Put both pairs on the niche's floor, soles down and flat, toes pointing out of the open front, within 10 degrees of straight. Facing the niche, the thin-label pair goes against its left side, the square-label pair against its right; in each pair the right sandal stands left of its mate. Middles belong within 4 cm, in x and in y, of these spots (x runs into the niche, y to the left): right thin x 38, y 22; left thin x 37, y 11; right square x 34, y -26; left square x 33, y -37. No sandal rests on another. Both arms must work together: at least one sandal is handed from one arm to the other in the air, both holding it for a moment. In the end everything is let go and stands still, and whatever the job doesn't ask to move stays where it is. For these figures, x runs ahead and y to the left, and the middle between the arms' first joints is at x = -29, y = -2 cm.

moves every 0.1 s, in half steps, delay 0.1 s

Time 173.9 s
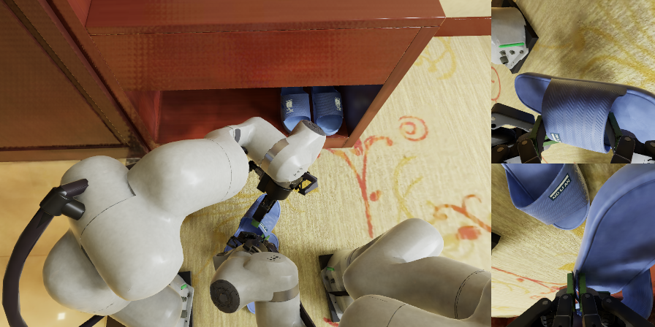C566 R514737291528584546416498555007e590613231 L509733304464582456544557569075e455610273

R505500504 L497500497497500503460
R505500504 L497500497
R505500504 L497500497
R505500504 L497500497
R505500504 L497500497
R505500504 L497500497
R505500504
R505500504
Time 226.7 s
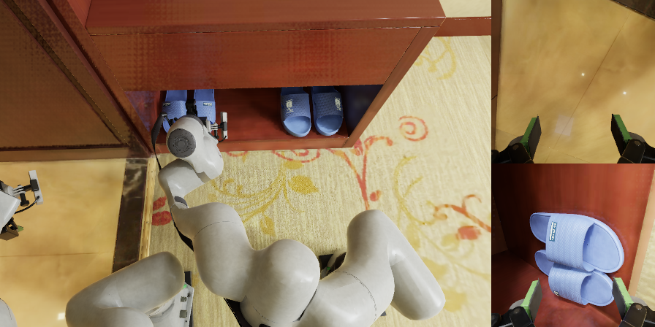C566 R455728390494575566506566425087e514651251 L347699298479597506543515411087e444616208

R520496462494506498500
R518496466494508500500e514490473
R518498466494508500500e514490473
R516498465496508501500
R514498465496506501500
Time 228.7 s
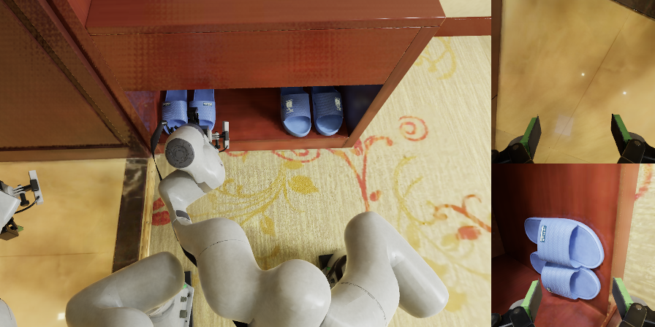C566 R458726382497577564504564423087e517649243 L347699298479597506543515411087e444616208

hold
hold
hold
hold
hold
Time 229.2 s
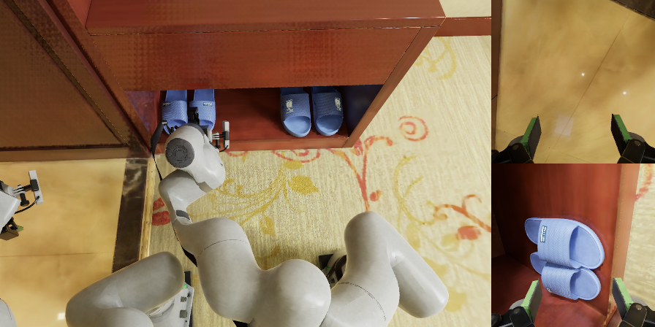C566 R458726382497577564504564424087e517649243 L347699298479597506543515411087e444616208

hold
hold
hold
hold
hold
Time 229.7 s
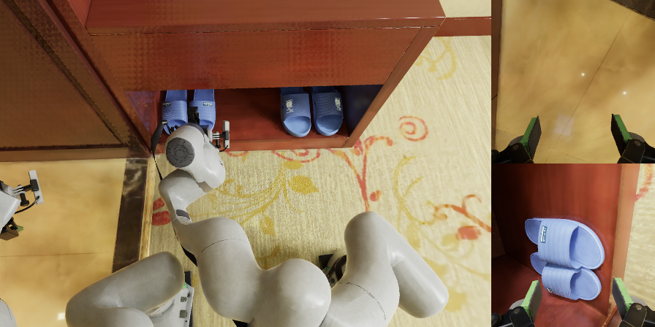C566 R458726382497577564503564423087e517649243 L347699298479597506543515411087e444616208

done
